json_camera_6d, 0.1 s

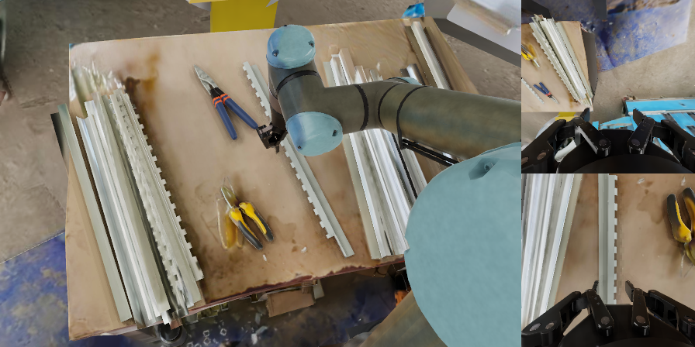R 64 -72 846, 5 40 92, -92 38 -12, 56. L -497 -49 342, -20 -2 98, -97 14 -20, 88. Camera 755, 11 -46 -88
{"right": {"position": [0.064, -0.072, 0.846], "rotation": [0.390, 0.836, -0.386, -0.919, 0.376, -0.115], "gripper": 0.056}, "left": {"position": [-0.497, -0.049, 0.342], "rotation": [0.133, 0.990, 0.051, -0.971, 0.140, -0.196], "gripper": 0.088}}

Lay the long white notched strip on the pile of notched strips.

{"right": {"position": [0.067, -0.066, 0.859], "rotation": [0.390, 0.836, -0.386, -0.920, 0.375, -0.115], "gripper": 0.048}, "left": {"position": [-0.497, -0.049, 0.342], "rotation": [0.132, 0.990, 0.051, -0.971, 0.140, -0.196], "gripper": 0.088}}
